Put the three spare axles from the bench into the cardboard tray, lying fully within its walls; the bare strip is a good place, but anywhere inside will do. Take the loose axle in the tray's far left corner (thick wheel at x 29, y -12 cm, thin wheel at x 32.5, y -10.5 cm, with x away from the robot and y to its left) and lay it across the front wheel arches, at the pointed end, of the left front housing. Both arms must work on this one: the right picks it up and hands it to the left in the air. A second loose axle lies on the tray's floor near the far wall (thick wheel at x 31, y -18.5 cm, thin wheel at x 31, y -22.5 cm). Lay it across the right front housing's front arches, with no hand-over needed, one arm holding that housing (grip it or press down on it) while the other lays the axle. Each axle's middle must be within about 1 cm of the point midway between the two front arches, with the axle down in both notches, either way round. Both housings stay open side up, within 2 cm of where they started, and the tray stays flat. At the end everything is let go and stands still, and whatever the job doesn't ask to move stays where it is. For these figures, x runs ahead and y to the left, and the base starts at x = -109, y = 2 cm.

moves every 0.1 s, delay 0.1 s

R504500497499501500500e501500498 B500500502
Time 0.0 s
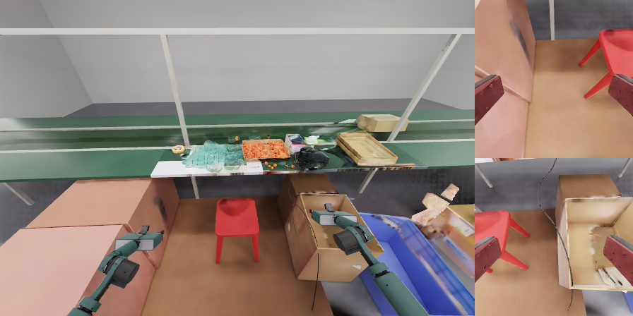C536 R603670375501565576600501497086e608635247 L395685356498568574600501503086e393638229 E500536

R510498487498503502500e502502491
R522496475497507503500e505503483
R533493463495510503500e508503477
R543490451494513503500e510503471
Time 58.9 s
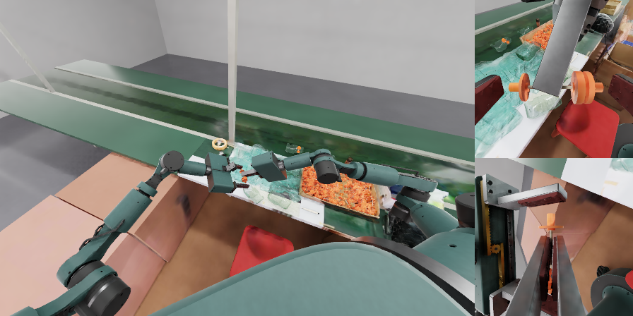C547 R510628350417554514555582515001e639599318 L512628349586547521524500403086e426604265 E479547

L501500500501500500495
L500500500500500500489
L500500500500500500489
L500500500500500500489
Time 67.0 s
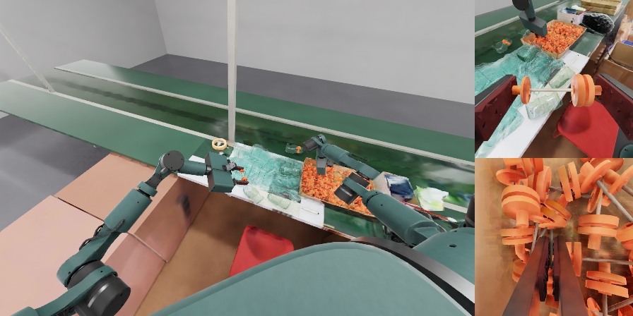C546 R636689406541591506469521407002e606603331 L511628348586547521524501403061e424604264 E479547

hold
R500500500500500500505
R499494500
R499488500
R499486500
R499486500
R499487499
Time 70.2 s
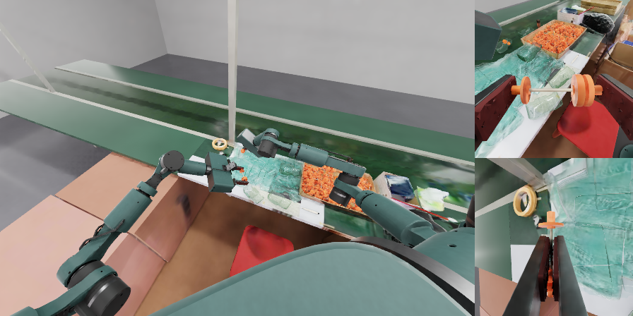C547 R514649411470579554578553466002e598603333 L512628349586547522524501403062e426604265 E479547

hold
B500502494
B500504488
B500505484
B500506481
B500507481
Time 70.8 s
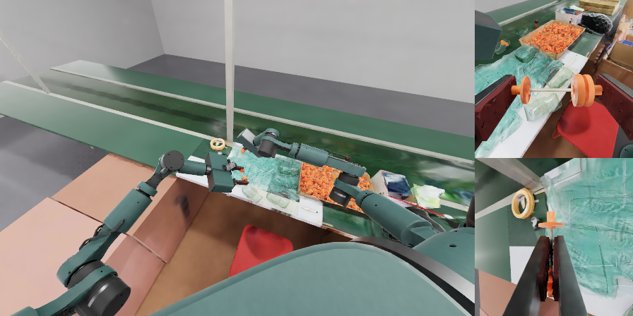C547 R516649411470578554578553466002e598603332 L513628349586547521523501403062e426604265 E479547

B500507480
B500507480
B500507480
B500507480
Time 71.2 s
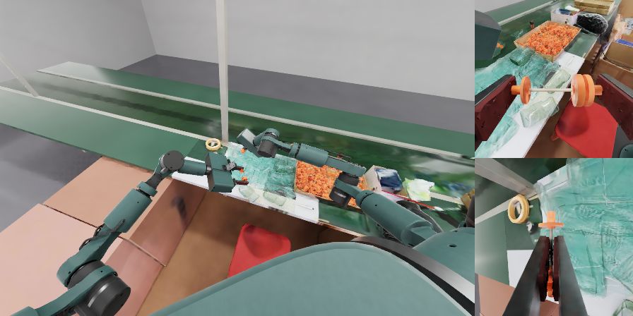C547 R516649411470578554578553466002e598603332 L513628349586547521523501403062e426604265 E479547

B500507481
B500507481
B501507480
B501507480
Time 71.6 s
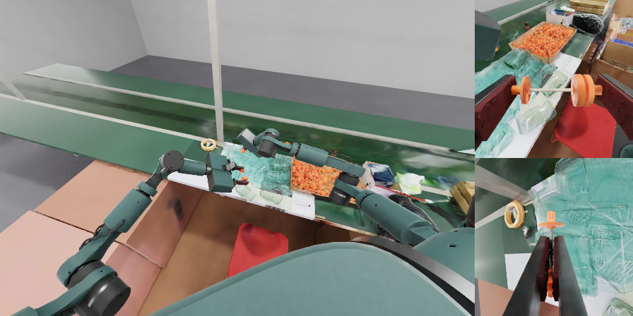C547 R516649411470578554578553466002e598603333 L513628349586547521523501403062e426604265 E479547

B500506480
B500506480
B500507480
B500507480
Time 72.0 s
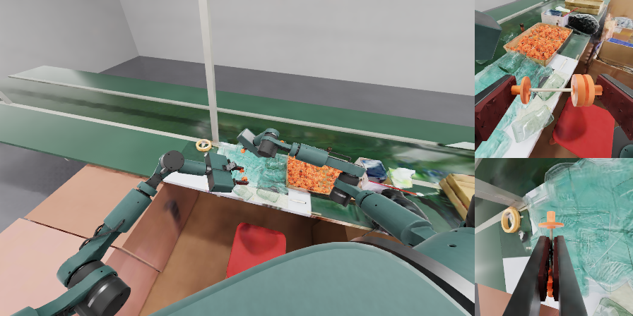C547 R516649411470578554578553466002e598603332 L513628349586547521523501403062e426604265 E479547

B500507480
B500507481
B500507481
B500507480
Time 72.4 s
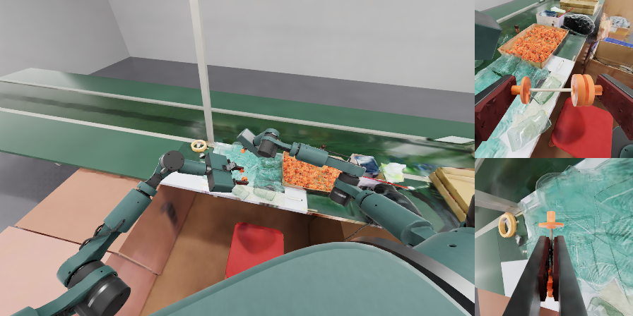C547 R516649411470578554578553466002e598603332 L513628349586547521523501403062e426604265 E479547

B500507480
B500507480
B500507480
B500506480
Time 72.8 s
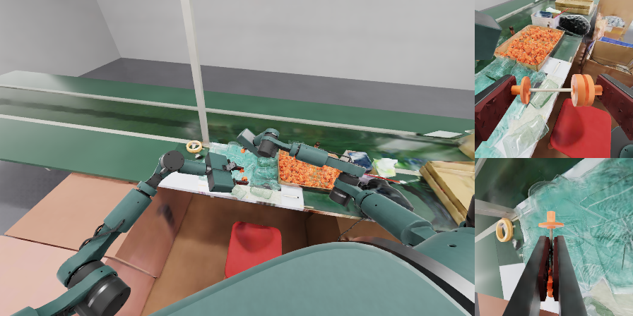C547 R516649411470578554578553466002e598603333 L513628349586547521523501403062e426604265 E479547

B500506481
B500506480
B500507480
B500507480
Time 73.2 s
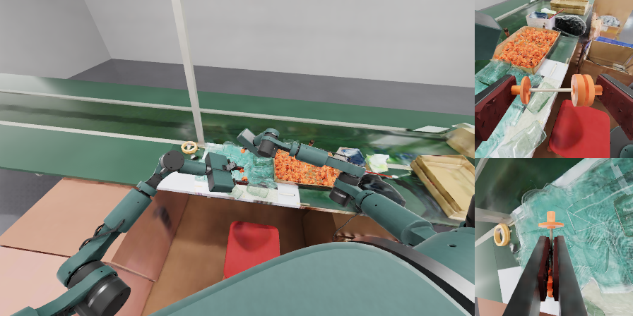C547 R517649411471578555577553465002e599603332 L514628349586547520523501403062e426604266 E479547

B500507480
B500507481
B500507480
B500507480
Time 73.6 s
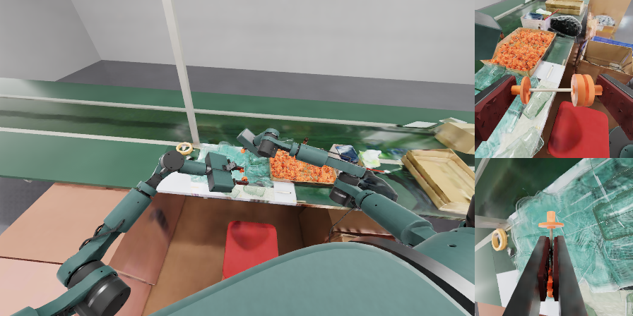C547 R516649411470578554578553466002e598603332 L513628349586547521523501403062e426604265 E479547

B500507480
B500507480
B500507480
B500507480
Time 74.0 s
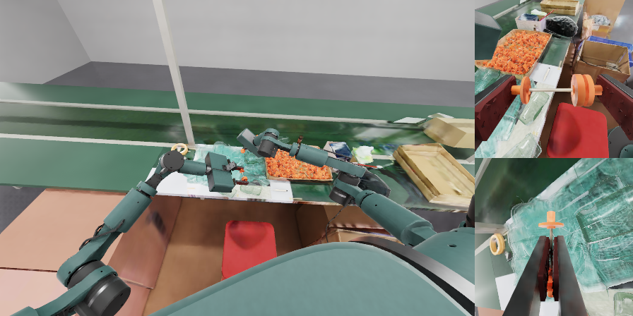C547 R517653407471578555577553464002e598606326 L514631345586547519521501402062e425607263 E479547

B500507481
B500507481
B500506481
B500506480
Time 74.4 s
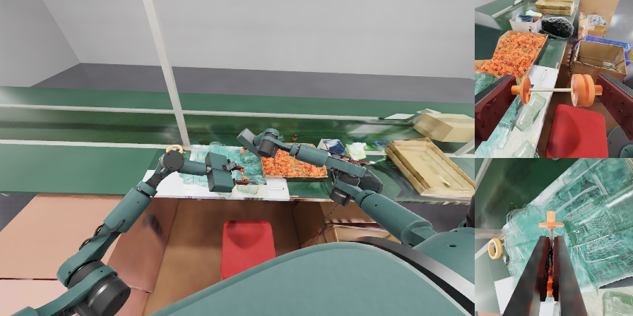C547 R516653407471578555577553465002e598606327 L513631345586547520522501402062e425607262 E479547

B500506480
B500507480
B500507480
B500507480
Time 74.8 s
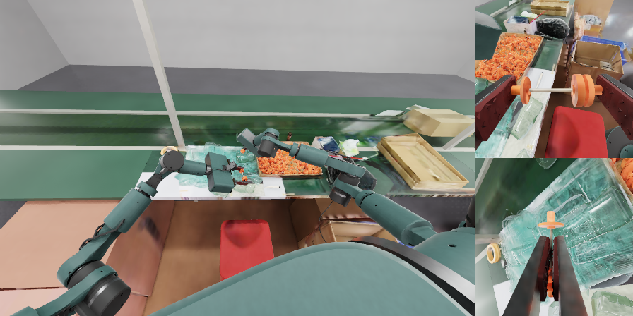C547 R516653407471578555577553465002e598606327 L513631345586547520522501402062e425607262 E479547

B500507480
B500507480
B500507480
B499507481
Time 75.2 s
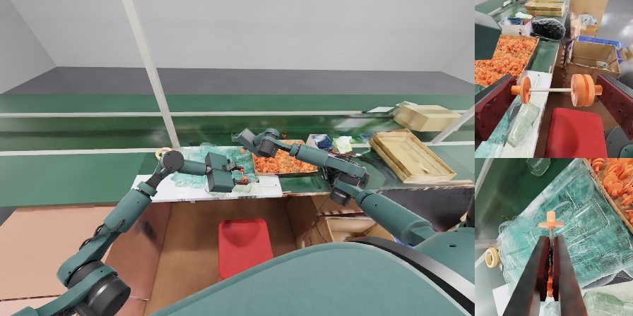C547 R516653407471578555577553465002e598606327 L513631345586547520522501402062e425607262 E479547

B499507481
B500507480
B500507480
B500506480
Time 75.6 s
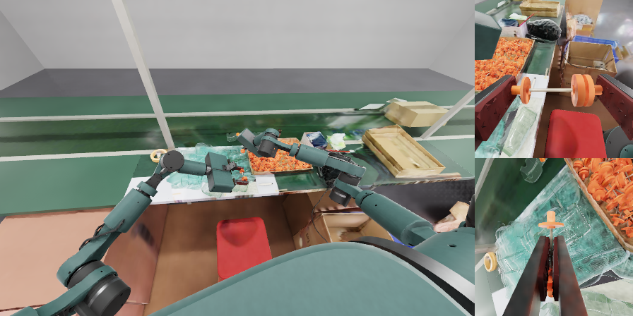C547 R516653407471578555577553465002e598606327 L513631345586547519522501402062e425607262 E479547

B500506480
B500506480
B500507480
B500507480
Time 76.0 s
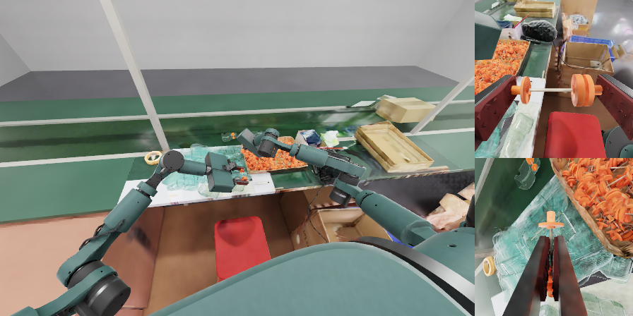C547 R516653407471578555577553465002e598606327 L513631345586547520522501402062e425607262 E479547

B499507480
B499507481
B499507481
B500507480
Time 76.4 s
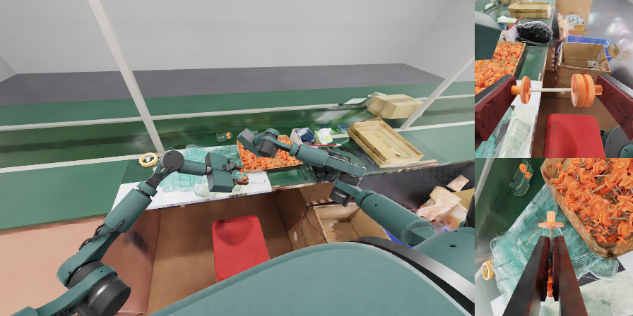C547 R516653407471578555577553465002e598606327 L513631345586547520522501402062e425607262 E479547

B500507480
B500506480
B500506480
B500506480
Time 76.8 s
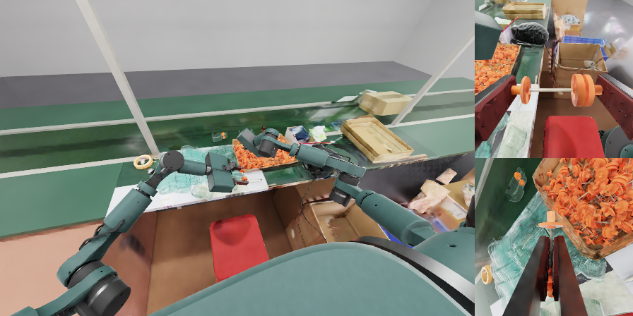C546 R517652411471578555577553466002e599605332 L514630349586547521523501403062e426606265 E479547

B500507480
B500507480
B499507480
B499507481
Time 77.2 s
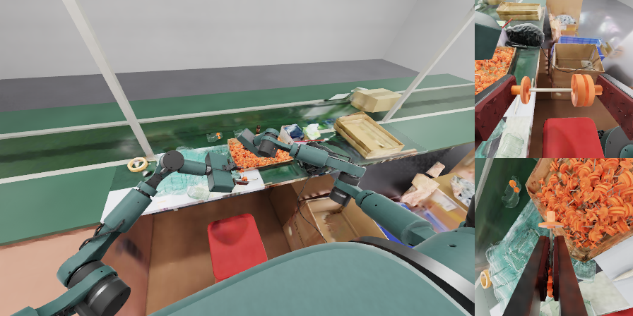C546 R516652411471578555577553466002e599605332 L514630349586547521523501403062e426606265 E479547

B499507481
B500507480
B500506480
B500506480
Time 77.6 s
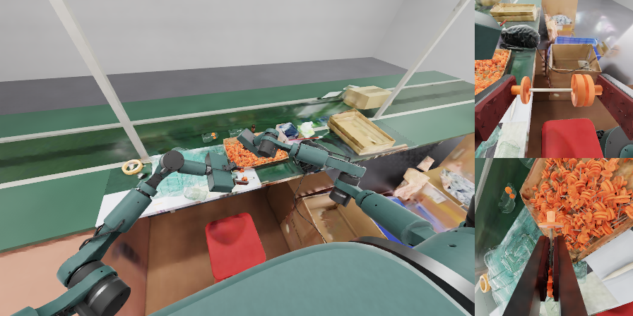C546 R517652411471578555577553466002e599605332 L514630349586547520523501403062e426606265 E479547

B500506480
B500507480
B500507480
B499507481
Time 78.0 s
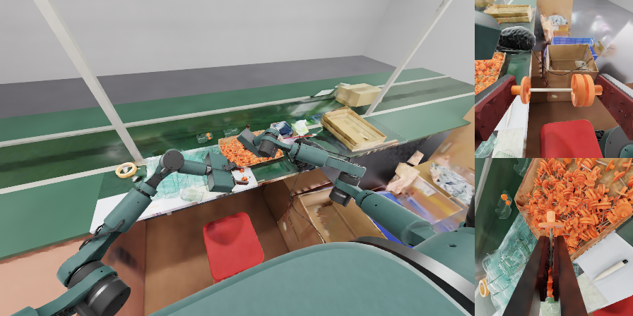C546 R516652411471578555577553466002e599605332 L514630349586547520523501403062e426606265 E479547

B499507481
B499506480
B500506480
B500506480
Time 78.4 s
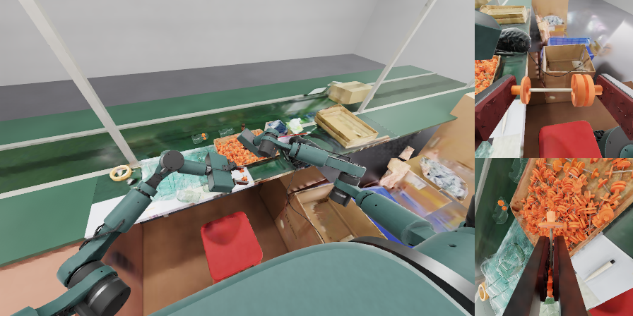C546 R516651410471578555577553465002e598604331 L513629348586547520522501402062e425605266 E479547

B500507480
B500507480
B500507480
B500507481
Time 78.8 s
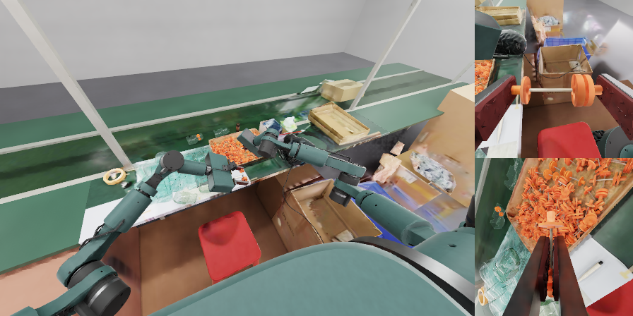C546 R516651410471578555577553465002e598604330 L513629348586547520522501402062e425605266 E479547

B500506480
B500506480
B500506480
B500507480
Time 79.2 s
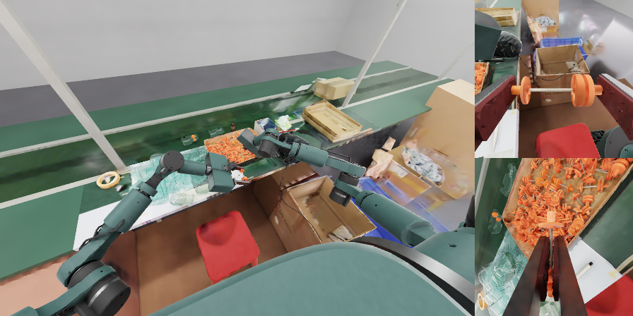C546 R516651410471578555577553465002e598604331 L513629348586547520522501402062e425605265 E479547

B500507480
B500507480
B500507481
B501507481
